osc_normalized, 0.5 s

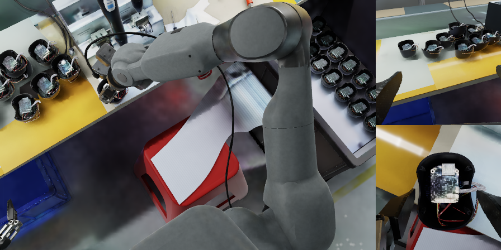R 579 -72 54, 33 15 -93, 41 -91 -1, 72. L 419 337 175, 93 -26 -28, -26 -96 1, 100. Camera 73 -15 1089, 26 -17 -95, -55 -84 0

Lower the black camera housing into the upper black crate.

[0.008, -0.002, -0.020, -0.011, 0.007, 0.003, -0.62, 0.000, 0.000, 0.000, 0.000, 0.000, 0.000, -1.00]
